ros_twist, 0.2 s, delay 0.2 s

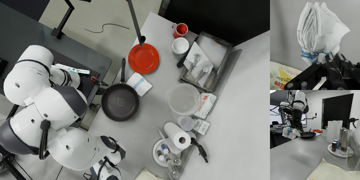R 539 -382 210, -1 -36 -93, 2 93 -36, 10. Camera 454 127 1080, -2 3 -100, 89 46 0

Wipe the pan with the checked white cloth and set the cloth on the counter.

twist: {linear: {x: 0.034, y: -0.092, z: -0.011}, angular: {x: 0.00, y: 0.00, z: 0.00}}
gripper: {position: 0.000}
